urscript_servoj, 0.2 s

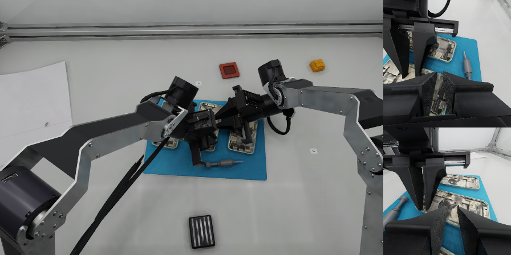R joints 12 135 83 -22 -57 -72, 401 -46 20, -6 85 -52, 100 7 0, 21. L joints -34 124 75 -13 30 44, 346 -39 24, 6 -64 -76, -100 -10 0, 15. Camera 106 23 636, 41 0 -91, -1 -100 0
servoj([0.2177, 2.3629, 1.4421, -0.3791, -0.9939, -1.2601]) # right
rq_move(194) # right
servoj([-0.5856, 2.1627, 1.3026, -0.2253, 0.5235, 0.7625]) # left
rq_move(213) # left

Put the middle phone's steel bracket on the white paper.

servoj([0.2176, 2.3865, 1.4386, -0.3904, -0.9707, -1.2679]) # right
rq_move(197) # right
servoj([-0.5831, 2.1778, 1.2980, -0.2291, 0.5207, 0.7680]) # left
rq_move(212) # left
